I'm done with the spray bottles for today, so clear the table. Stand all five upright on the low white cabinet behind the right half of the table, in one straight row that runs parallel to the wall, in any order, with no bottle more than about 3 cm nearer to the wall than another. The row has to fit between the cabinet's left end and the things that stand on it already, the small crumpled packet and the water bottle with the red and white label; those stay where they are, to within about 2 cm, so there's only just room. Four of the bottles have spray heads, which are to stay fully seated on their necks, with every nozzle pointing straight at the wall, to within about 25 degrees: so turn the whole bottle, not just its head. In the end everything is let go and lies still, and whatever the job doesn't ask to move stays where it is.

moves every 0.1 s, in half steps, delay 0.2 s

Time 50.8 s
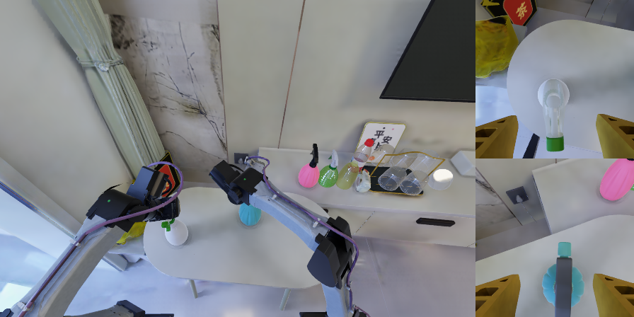C548 R511663364526571565591505459058 L439657336493586551599499515063

R527486488502506482500 L482504485496498505500
R527486488502506482500 L481504487496498505500
R527486488500506481500 L481504487496498505500
R528486486500506481500 L482504485
R525488488501506484500 L484504486
R524492487501506485500 L484504486
R521492488499504485500 L484504486
R521492488499504485500 L484504486
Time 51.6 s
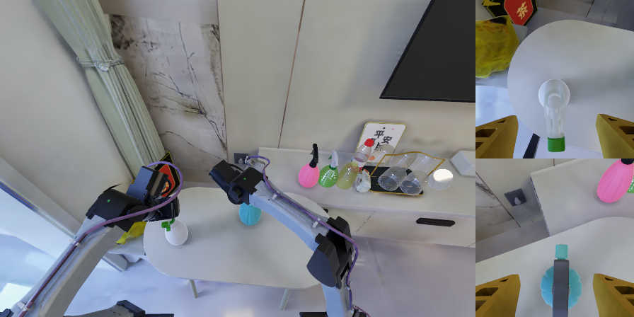C548 R512662364528570566591504458058 L438657336493586551599499515063

R522492486499504485500 L484504486
R521492488499504485500 L486504485
R521492488499504485500 L491506489
R521492488499504485500 L494504494
R521492488501504485500 L495504496
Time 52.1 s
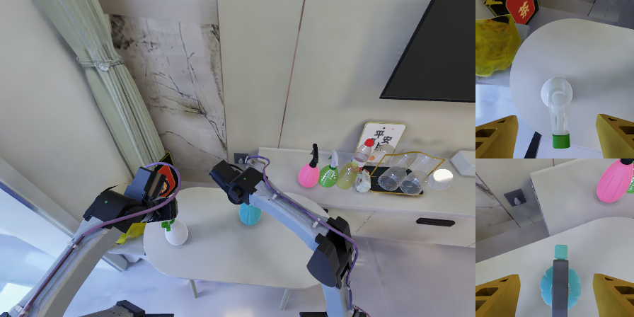C548 R512662364528570566591503458058 L437657335492586550599500516063

R521492488501504485500 L496504499
R517494489500504487500 L496504499
R515496488498502489500 L496502499
R515496488498502489500 L496502499
R513496487498502489500 L496504499
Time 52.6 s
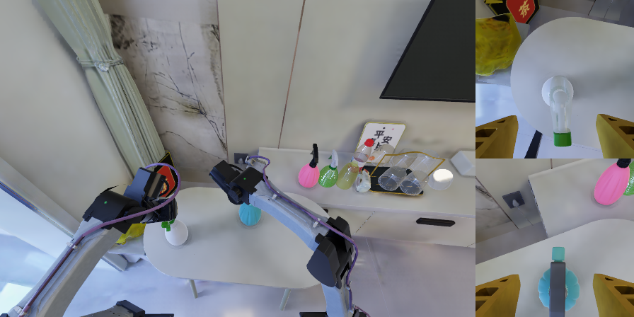C548 R513662364530569566590502457058 L437657335492586550599501515063

R513494487498502489500 L496502499
R511518493498506489500 L497520503
R511542498499510489500 L500536506500498500500
R508562501498508489500 L504562518497498501500
R506576500498506489500 L511570536500498500500
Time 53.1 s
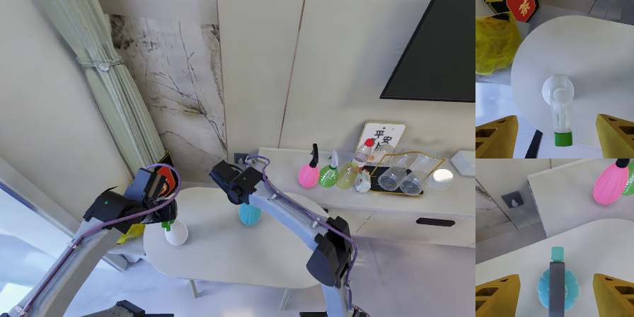C548 R513665364532569565590501455058 L436662333490588546599503515063

R501570503501504492500 L515562543
R501558504502504494500 L515556548507498498500
R501538504504504495500 L515540543507498498500
R501526503504504495500 L514524539510498497500
R504518499504504495460 L511512531510498497460
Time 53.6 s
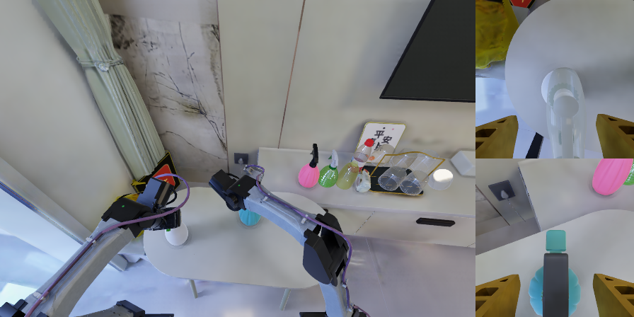C548 R512676365534570563589499454058 L437674335489589544599504515063

R508514496503502492460 L508508526507498498460
R510512495501502492463 L507504522504498499460
R510510495501502492482 L506504521504498499472
R511510493501502492485 L506504521504498499473
R511510493501502492485 L506504521504498499473
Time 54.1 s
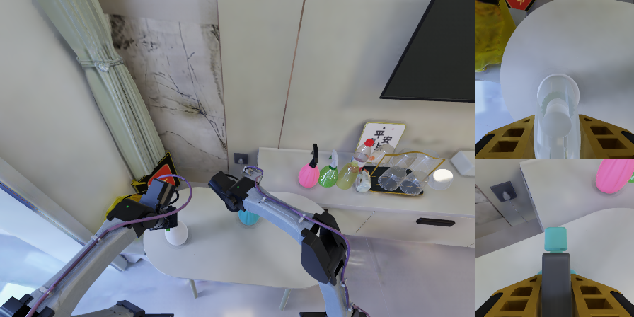C548 R512676366533569564589500454016 L438674337490589545599503515028

R511510493499502491485 L506504521
R518484498499502491490 L506484519504500499490
R525458500499500491490 L506462515503502499490
R541426529501494496490 L513434505505516498490
R555400555505486504490 L518408491510530495490
